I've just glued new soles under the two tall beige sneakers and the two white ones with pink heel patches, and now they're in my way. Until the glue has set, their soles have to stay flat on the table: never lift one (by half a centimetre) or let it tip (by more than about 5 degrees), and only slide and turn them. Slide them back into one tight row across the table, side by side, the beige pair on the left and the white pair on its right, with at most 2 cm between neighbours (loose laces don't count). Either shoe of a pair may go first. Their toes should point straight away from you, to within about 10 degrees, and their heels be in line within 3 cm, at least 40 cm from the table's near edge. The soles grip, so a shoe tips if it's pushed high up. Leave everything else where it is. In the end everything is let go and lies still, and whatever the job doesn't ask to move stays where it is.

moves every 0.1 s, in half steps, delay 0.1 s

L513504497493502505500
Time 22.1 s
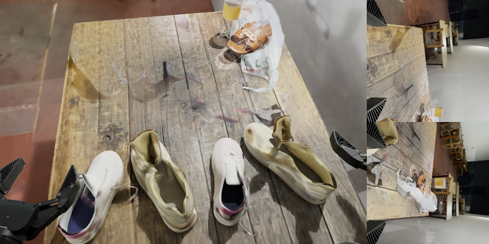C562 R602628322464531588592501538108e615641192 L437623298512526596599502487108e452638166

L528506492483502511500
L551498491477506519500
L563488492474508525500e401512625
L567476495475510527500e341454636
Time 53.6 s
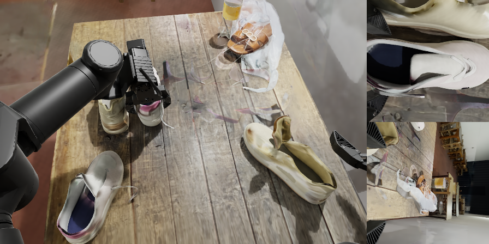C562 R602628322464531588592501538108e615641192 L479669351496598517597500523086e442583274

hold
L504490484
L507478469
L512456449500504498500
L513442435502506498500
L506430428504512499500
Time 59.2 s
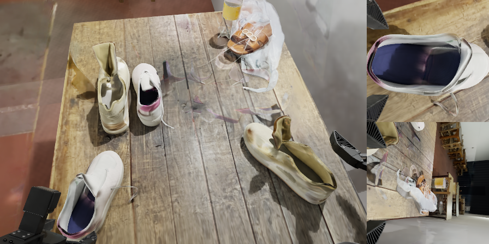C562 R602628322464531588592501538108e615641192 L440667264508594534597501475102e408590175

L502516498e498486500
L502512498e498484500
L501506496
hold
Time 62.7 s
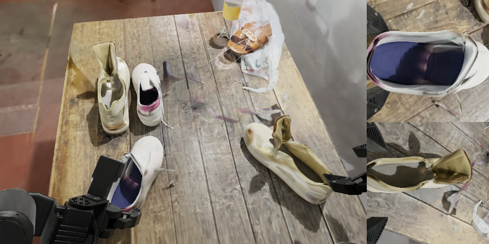C562 R597642297477591535580497560101e661590226 L467667277509595529595500468080e401581213

R495532452483482494500e503480507 L533504516
R496524462487486495500 L545502521
R499508487496496499500 L542502522498498500490
L542502524498496502490
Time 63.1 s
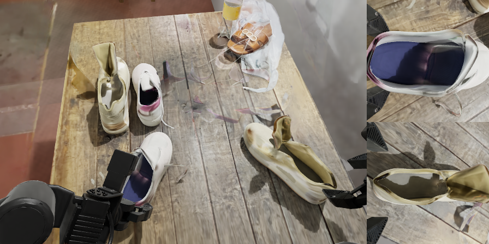C562 R596646291477594526574500567101e662587227 L474667280509595528595500468080e402580223

L541502526
L541500528498496500490
Re501486496 L539500527
Re501484496 L538500531500494500490
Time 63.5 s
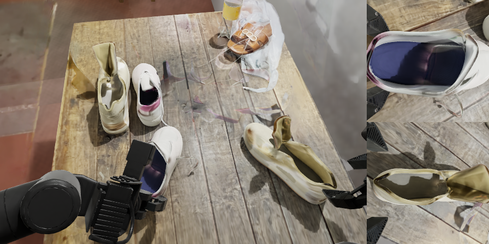C562 R596646291477594526574500567101e662587227 L482667285508596527596500471080e406579236

L537500533500494500490
L537500535500494500490
L535498537500492500490
L534498539500492500490
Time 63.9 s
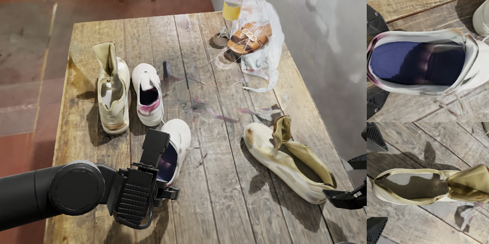C562 R596646290477594526575500567101e662586226 L490668291507596526597500475080e411579246

L532500540500492500490
L529500542500492500490
Re500484498 L529498544500492500490
Re501482496 L526498547502492500490
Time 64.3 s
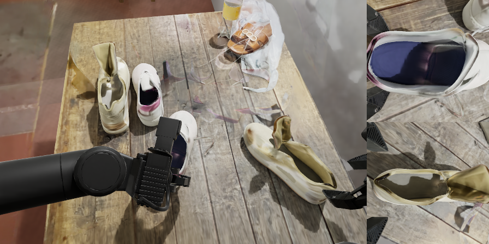C562 R596646291477594526574500567101e662585226 L496668297506596526598500480080e418579255

L524498549502492500490
L522498548500490500490
L519498550500490500490
L515498553500492500490
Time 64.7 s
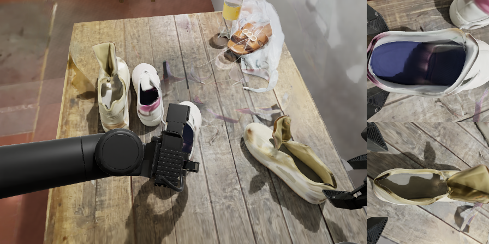C562 R596646290477594526575500567101e662584226 L502667306504597526599500485080e424578262

L515498553500492500490e533490528
L512498554502490500490
L508498555502490500490
Re500484498 L506498555500490500490
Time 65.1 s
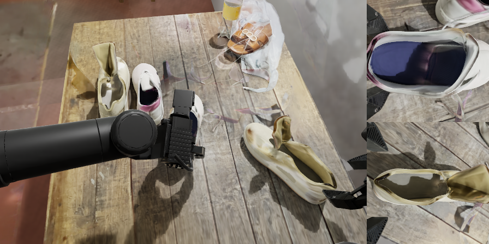C562 R596646290477594526574500567101e662583226 L505668315503597525599500490080e430578267

Re500482498 L503496556500490500490
L504496554500490500490
L502498554500490500490
L502498556500490500490
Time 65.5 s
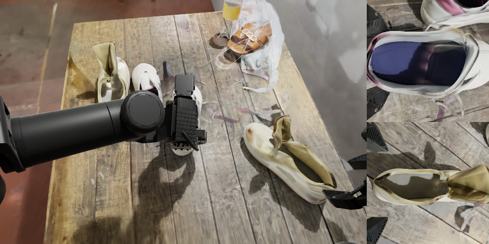C562 R596646290477594526574500567101e662581225 L506667325501597525600500496080e436577271

L500498555500490500490
L498498555502488500490
L496498554502488500490
L494498554500488500490
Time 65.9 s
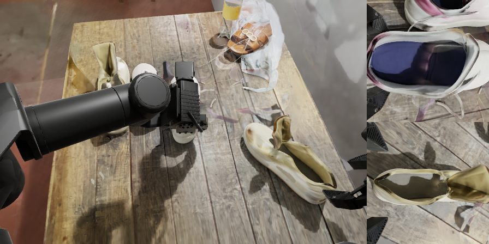C562 R596646290477594526574500567101e662581225 L507667335500597525600500502080e442578274

Re500486498 L492498554500488500490
Re500484498 L494498536500492500490
L493500529500494500490
L493500531500492500490
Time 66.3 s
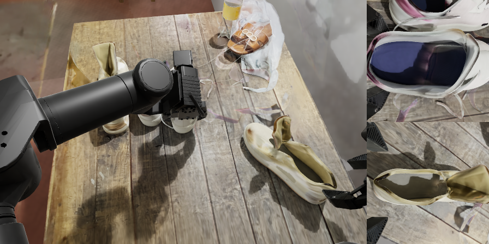C562 R596646290477594526574500567101e662580225 L507667342498597524600500508080e447578276

L492500533500492500490e515520506
L493498523e509522504
L496500519500494500490
L496500519
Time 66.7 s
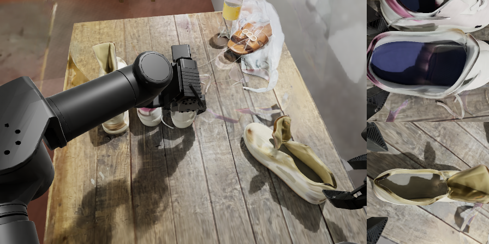C562 R596646290477594526574500567101e662579225 L506667347498597524599500511080e450581278

L494500519502494500490
Re500486500 L492500519
Re500484498 L492500519500494500490
L492498517e508518502
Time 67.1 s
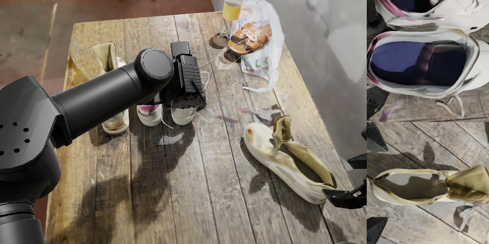C562 R596646291477594526574500567101e662578224 L506667350497597524599500514079e452582278

L494498509e502516500
L497500505
L495500503
L495500503
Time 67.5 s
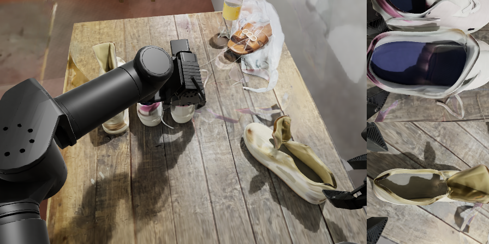C562 R596646290477594526574500567101e662578224 L506667351497597524599500515079e453583278

L495500503
L495500503
L495500503
L495500503
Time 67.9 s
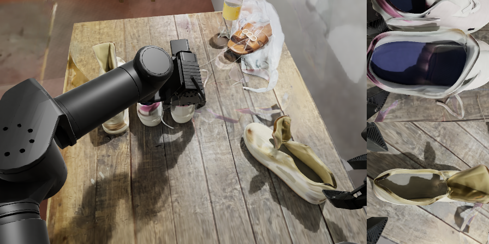C562 R596646290477594526574500567101e662577224 L506667351497597524599500515079e453584278

L495500503
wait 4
R500530502 L498504500
R499560506 L498508500
R497554495 L500508500
R495556493 L500506500500500500514
R496566501 L502504500500500500508
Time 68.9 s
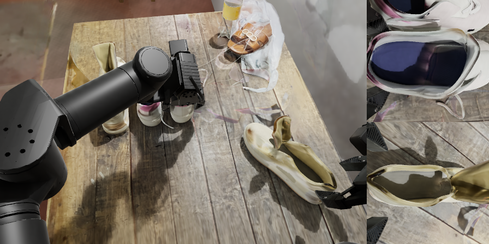C562 R596655292477594527575499567101e662579224 L505668352497597524599499515080e452584278

R494562492 L502502498500500500505
R492550490 L506486483
R495546497 L510470467e475498492
R497530495 L510452457e464490488
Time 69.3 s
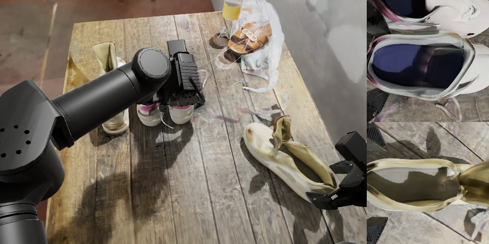C562 R595665293477593527575499567101e662579225 L504666351495597524599501517087e451583278

R499512494 L511444451
L508452457
L497452458500498500522
L484450453500492500522
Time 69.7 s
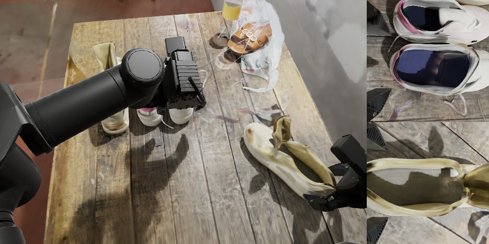C562 R595668292477594526574500567101e662579226 L503657343495597524598501518088e443581274

L480446452500490500518
L469456458500490500508e455462471
L458464460500490500500e452460466
L443470462502488502500
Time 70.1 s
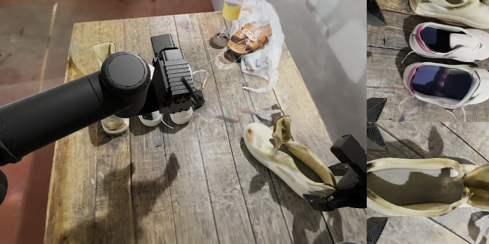C562 R595668292477594526574500567101e662579226 L496648335493597524596501527109e434576269

L443478462502488500500
L443484460500490500500
L442486460500490502500e457476455
L443488462500488500500e459474454
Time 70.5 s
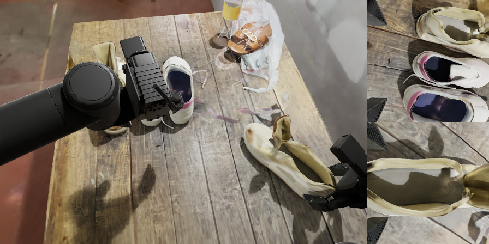C562 R595668292477594526574500567101e662579226 L485643329490596524594501535109e424573262

L441490462500488502500
L439492461500488502500
L469496474
L467498476500494500500
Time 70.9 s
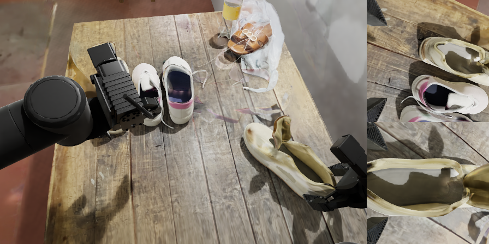C562 R595668292477594526574500567101e662580226 L471641322486596523589502545109e416570251

L454496467502492500500e471486454
L437496463502488500500e466486441
L467496476500494500500
L467498476500494500500
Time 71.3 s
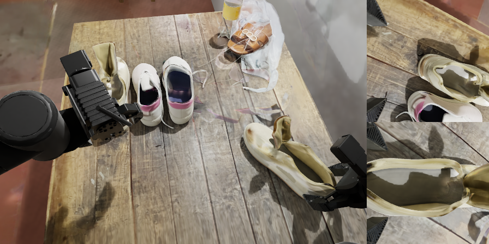C562 R595668292477594526574500567101e662580226 L461640317484596524586502551109e410569242

L454496467502490502500
L437496461502486502500
L469498476
L469498476500494500500e488494462
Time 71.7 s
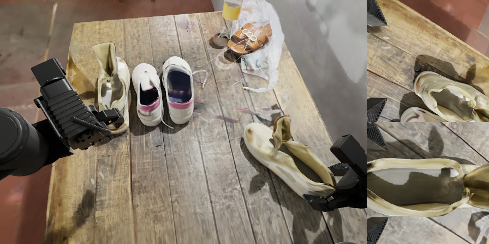C562 R595668292477594526574500567101e662580226 L450639312481595524581502559109e406570233

L454496469502492500500e485496449
L439494463502488500500
L468498478
L470498479500496500500
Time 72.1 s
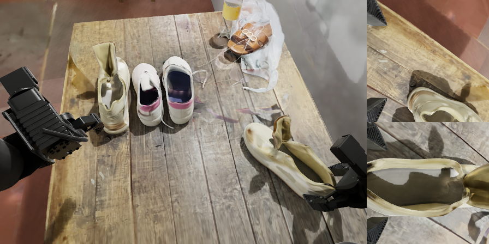C562 R595668292477594526574500567101e662580226 L440638307479595524576501565109e403571223

L457496472502494500500
L449496470502490500500
L467498476500494500500
L476500480500496500500
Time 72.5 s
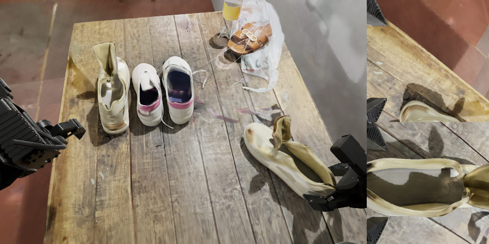C562 R595668292477594526574500567101e662580226 L431637303476594523572501569109e401574215

L479500483502496500500
L485500486
L491500488500500500500
L492500490
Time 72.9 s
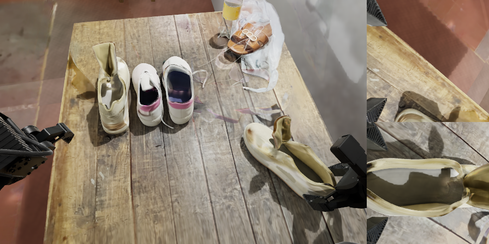C562 R595668292477594526574500567101e662580226 L425637300475594524569500572109e400576210

L492500492500498500500
L494500492
L493500494
L493500494500500500500
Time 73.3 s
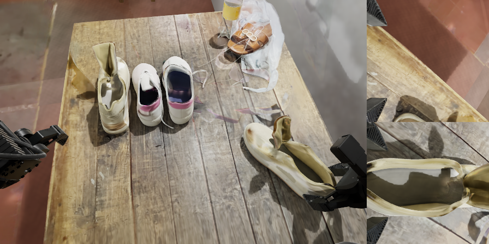C562 R595668292477594526574500567101e662580226 L423637298475594523568500573109e400577208

L497498495
L503498497
L506500499
L506500499
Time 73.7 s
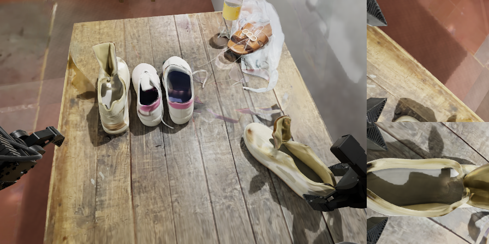C562 R595668292477594526574500567101e662580226 L421637298474594523567500574109e400578206

L506500499
L506500499
L504500501
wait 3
R500500500500502500460
R500500500500502500460
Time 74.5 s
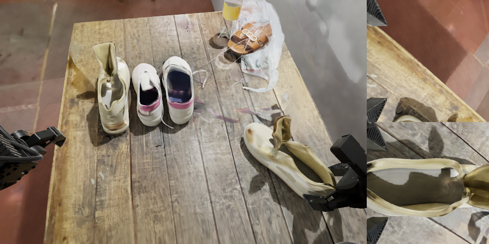C562 R595668292477594526575500567099e662580226 L422637298474594523568500574109e400578207

R498500500500500500466
R500500502500500500483
R500500502500500500484
R500500502500500500484
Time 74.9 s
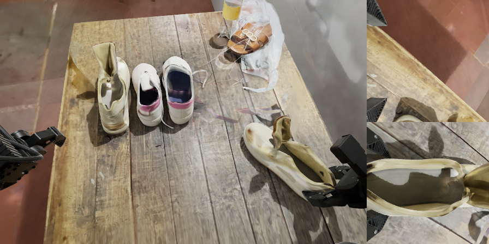C562 R595668292477594526575500566078e662579226 L422637298474594523568500574109e400578207

R500500502500500500484
R500494500
R500488500
R500490502
R499494504
R499496504
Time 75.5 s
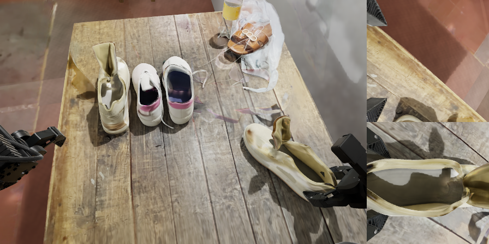C562 R595667292477594525575501567078e662579226 L422637298474594523568500574109e400578207

R499496504
R499496504
R499498504
R501498504
hold
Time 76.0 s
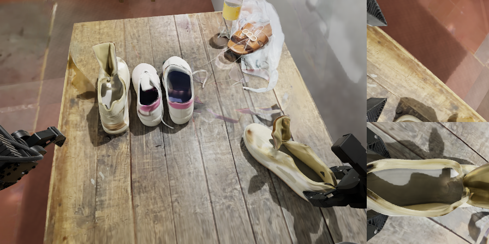C562 R595667292477594525575501567078e662579227 L422637298474594523568500574109e400578207

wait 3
R492500500498500498490
R486500499497500495490 L500498500
R474500498495500497490
R466502494
R455504492
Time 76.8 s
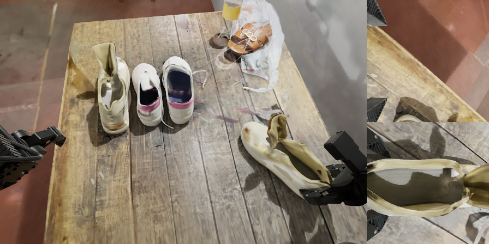C562 R591666293479595525575499566078e662579233 L422637298475594523568500573109e400578207

R452504487496498499490
R449504480
R448506478
R450506476
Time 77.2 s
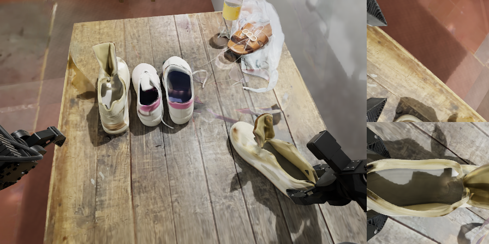C562 R583666292480595525576499565078e660580242 L422637298475594523568500574109e400578207

R451504472
R451504472
R449506470
R451506470
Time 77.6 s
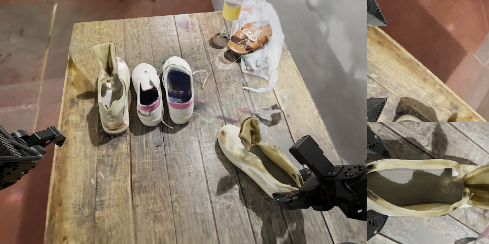C562 R573666290480595525576499565078e657581251 L422637298475594523568500574109e400578207

R452504468496496499490
R451504470496496499490
R451504470496494501490
R454504469496494501490
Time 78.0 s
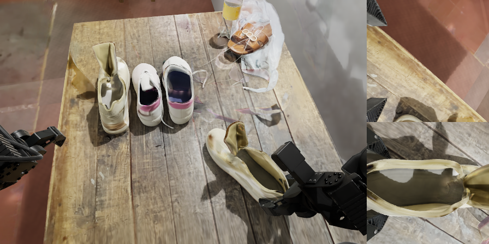C562 R564666286480595524575499566078e653582260 L422637298475594523568500574109e400578207

R453504471
R451504470
R451504470
R453506471
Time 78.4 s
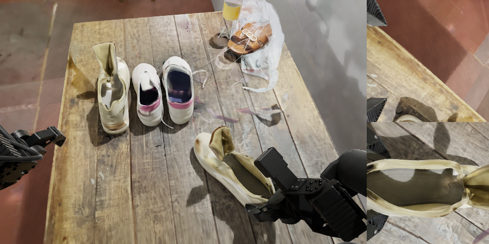C562 R555666283480595524575499566078e646584270 L422637298475594523568500574109e400578207

R453506473496494499490
R452504475496494499490e449504552
R452504479
R455502483
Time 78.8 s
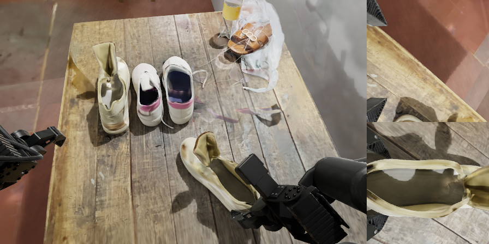C562 R545666279479595523574500568078e637586279 L422637298475594523568500574109e400578207

R452502485498496500490
R452504487
R451504489500494500490
R451502491e438490537
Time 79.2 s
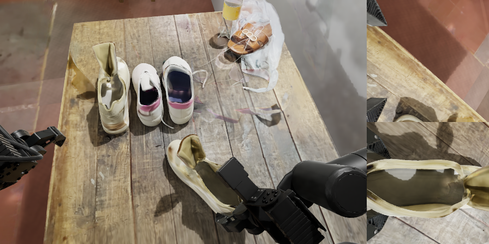C562 R537666278479595523573500568078e628588286 L422637298475594523568500574109e400578207

R451502491e437482535
R451502497
R453502497498496500490
R453502499
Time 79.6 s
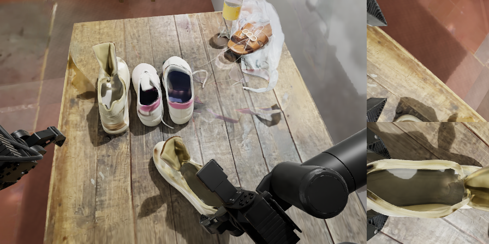C562 R526667277479595522572500570078e615586293 L422637298475594523568500574109e400578207

R451500501e440480521
R449500500500496500490e438474521
R452500503
R454502506
